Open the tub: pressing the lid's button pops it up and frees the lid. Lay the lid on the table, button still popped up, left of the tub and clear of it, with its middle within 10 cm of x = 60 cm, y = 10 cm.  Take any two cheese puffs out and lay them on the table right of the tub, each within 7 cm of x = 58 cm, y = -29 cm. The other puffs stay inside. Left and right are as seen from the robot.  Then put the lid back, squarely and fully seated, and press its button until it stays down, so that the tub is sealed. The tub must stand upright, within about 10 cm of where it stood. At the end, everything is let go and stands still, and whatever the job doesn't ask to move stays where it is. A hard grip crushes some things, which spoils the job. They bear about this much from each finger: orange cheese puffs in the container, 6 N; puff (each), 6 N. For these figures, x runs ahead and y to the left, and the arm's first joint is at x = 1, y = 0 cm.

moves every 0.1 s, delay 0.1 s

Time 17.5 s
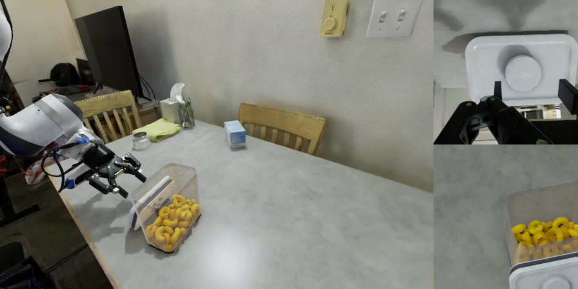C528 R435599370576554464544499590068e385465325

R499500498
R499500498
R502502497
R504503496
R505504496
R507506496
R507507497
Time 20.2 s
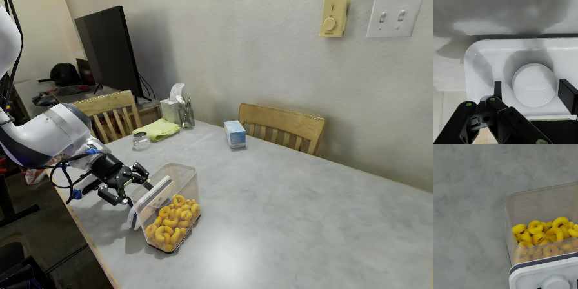C528 R442605365576554464543500590068e386467326

R501499503
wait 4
R501501499
R502502499
R503503499
R503504499
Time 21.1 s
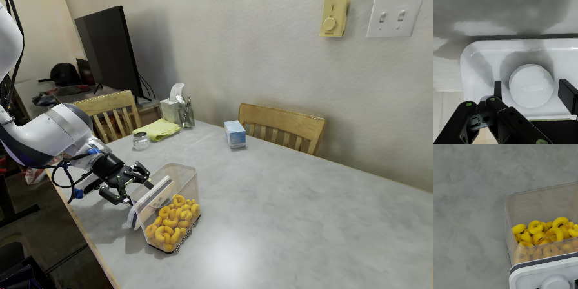C528 R443605365576554464543499590068e386467327

R502503500
R501502500
hold
hold
hold
R500501501500500501460
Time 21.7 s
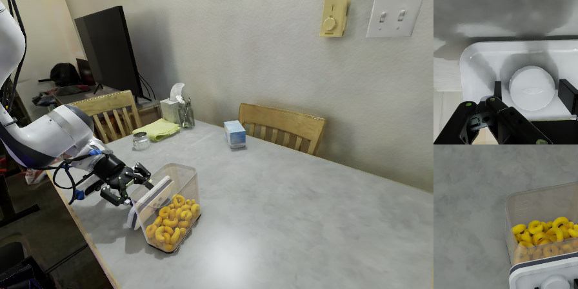C528 R443606365576554464543500590068e387468327

R500501500500500501460
R500501500500500501460
R501500499500500500460
R501500499500500500460
R501500499500500500460
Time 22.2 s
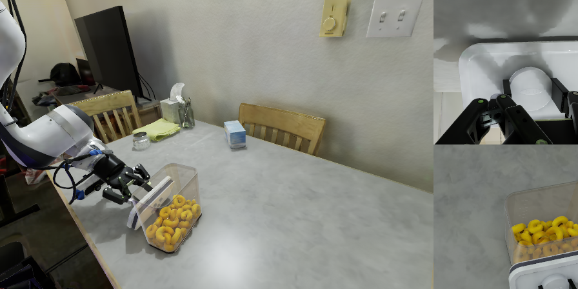C528 R443606366576554464543500590050e387467327

R501500499500500500460
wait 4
R498495500
R496489501
R493479503
R490470506
R489468509502500506490
R488468510504501512490
R489473511507501521490
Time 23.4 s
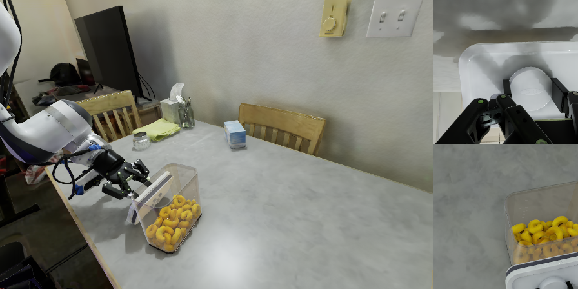C528 R442603369575556466542498591050e386465325

R492477512510501526490
R493479512512501529490
R493481511513501530490
R490485511513501530490
R488489511513500530490
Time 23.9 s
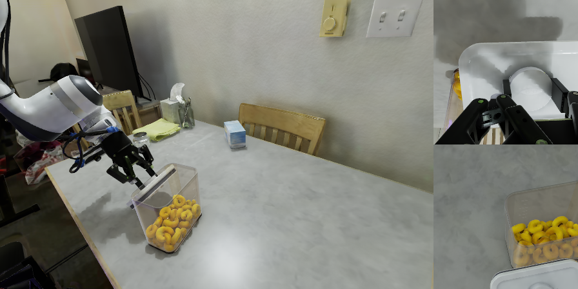C528 R443599376552582475544499590050e390458314

R486495511513499529490
R486499510513499529490
R486503508513499529490
R486505508513499529490
R487508507512499526490
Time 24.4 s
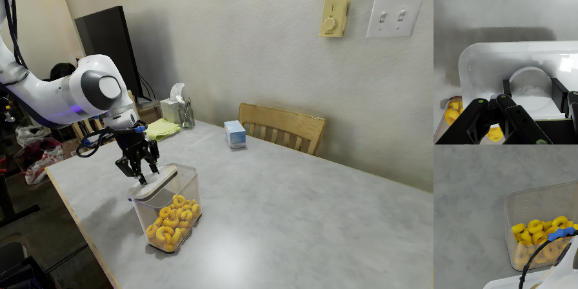C528 R442599381518598491545500589050e396456307

R487510508511499524490e519506495
R487510507508499518490e515506498
R486507508506499514490
R487503510504499508490
R488499510503500506490
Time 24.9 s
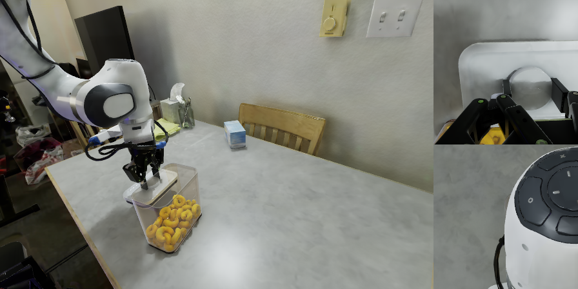C528 R441603380495600502545500589050e402458305

R490497510502500504490
R490496509501500503490
R491496508501500503490
R492497506
R495498503
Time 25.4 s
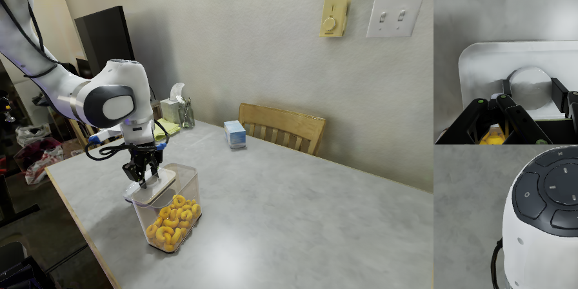C528 R439603383493600504545499590050e403458305

R498499500
R499500498
R500500497
R499500498
hold
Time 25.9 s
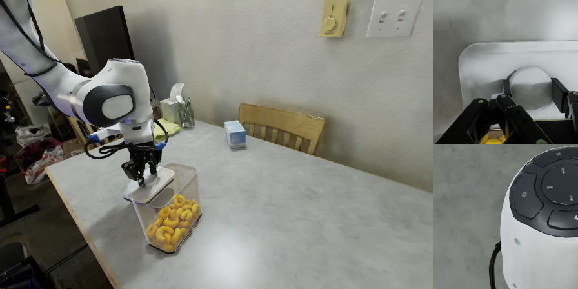C528 R438603383492600504545500590050e403458305

hold
hold
hold
R500506500
R500512500
R500519500
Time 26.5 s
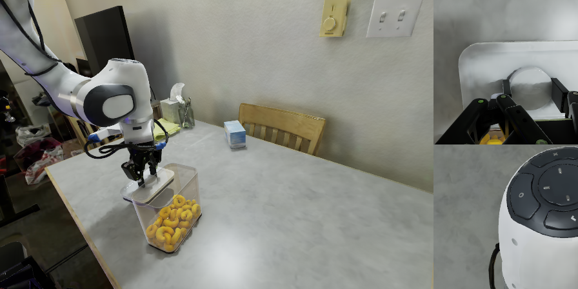C528 R438603383491600504545501590050e403459305

R502524501
R504523502
R506521503501500497490
R506515503502499497490
R506509504502499496490
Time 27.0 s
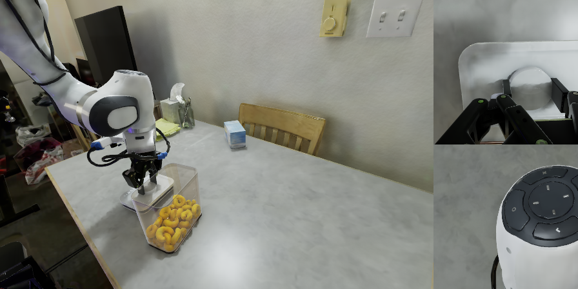C528 R437609382488599503545503589050e406462307

R505507503501499496490
R505507502501499496490
R505507502501499496490
R505507502501499496490
R503506501501500497490
R501505500
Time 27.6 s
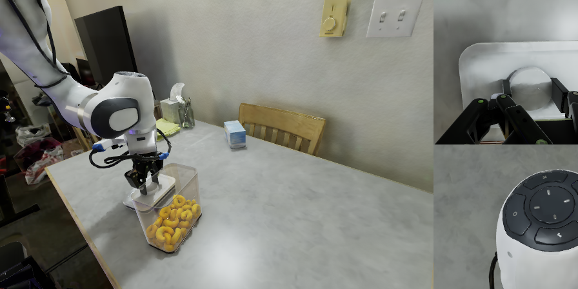C528 R438610383490599504544501590050e407462308

R501504499
R500504498
R499503497
R499503497
R499503497
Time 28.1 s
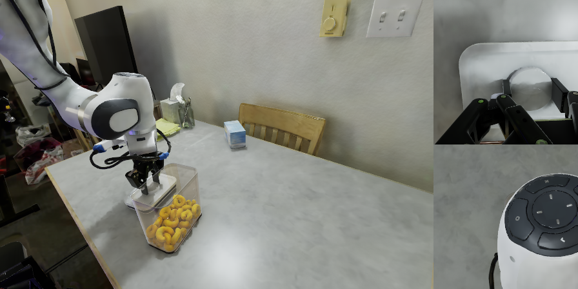C528 R438610384491600504544500590050e407463308

R499503497
R499497497499500500514
R499490497499500500510
R499471497499500500510
R499452497499500500506
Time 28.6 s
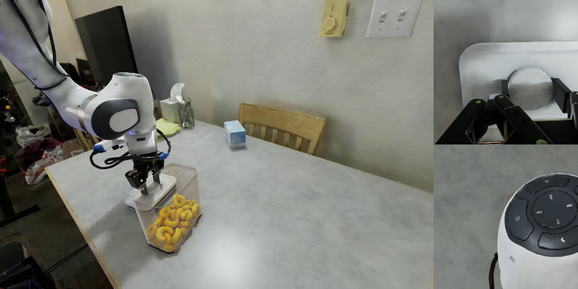C528 R438610384492600504544500590057e406462308

R500427493
R499408489
R504405475496501502500
R509410463493502503500
R518434444488504505500
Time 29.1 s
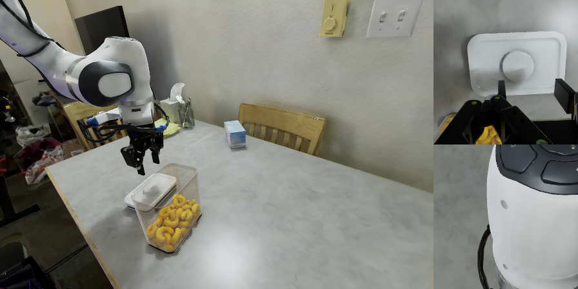C528 R442589383493600503546500589060e398454300

R524457433484506507500
R528478428483506508500
R531491429483506508500
R527496439485504507500
R522497450487503507500
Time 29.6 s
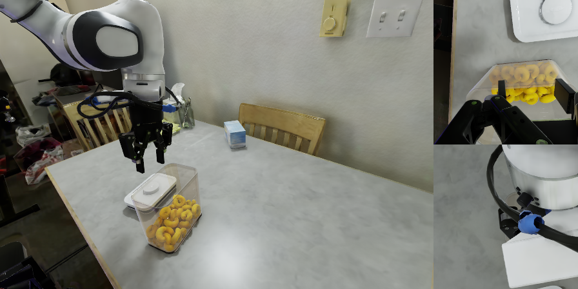C528 R453577359488598486554518582060e393449293

R514496466490501506500
R508495477493500505500
R503493488495499504500
R499492493497499504500
R497491496498499503500
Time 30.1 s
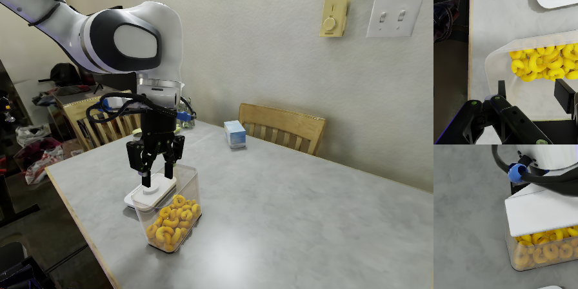C528 R459578348484596477556528578060e397451293

R497492497498499503500
R496492497498499503500
R496492497498499503500
R497493498
R498495499
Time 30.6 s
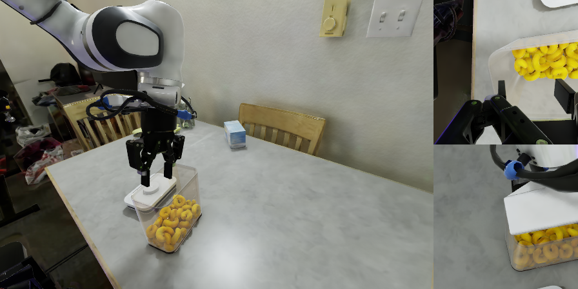C528 R459577347483595475555530578060e397451293

R498497500
R498499500
hold
hold
hold
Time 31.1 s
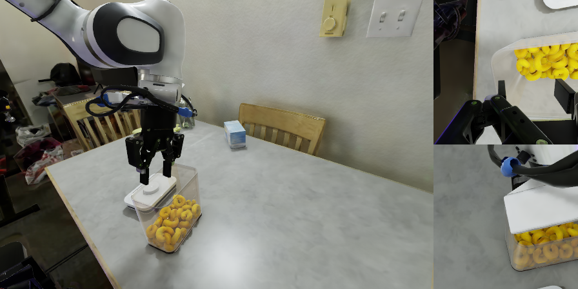C528 R459576347482595474554531578060e397451293

hold
R499506500501500500460
R500513500501500500460
R501531501501501500461
R502548502501501500471
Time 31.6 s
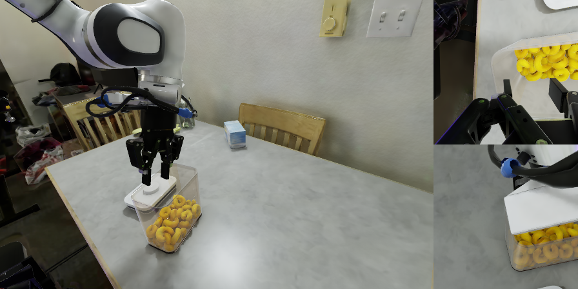C528 R459577347481595474554532578044e398451293

R503560503501501499480
R504566502501501498489
R504559501500502497500
R503550501500502497500
R503536501500502497500
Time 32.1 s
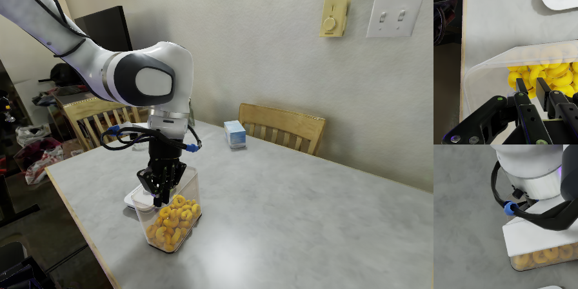C528 R458595347479594474553533578019e407457297

R503526502501501496500
R504516502501501496500
R505509502501501495500
R504506502500501495500
R504504501500501496500
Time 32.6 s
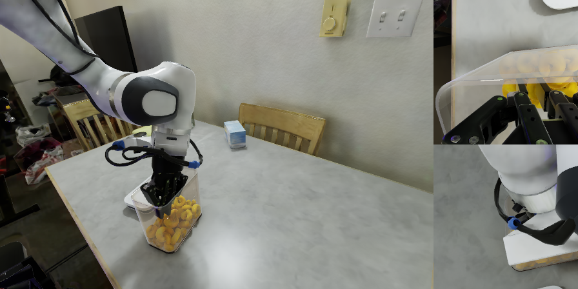C528 R458602347478594475553533578019e411460299

R504504501500501496500
R503504501500501496500
R502504501500501496500
R500504500
R499503499
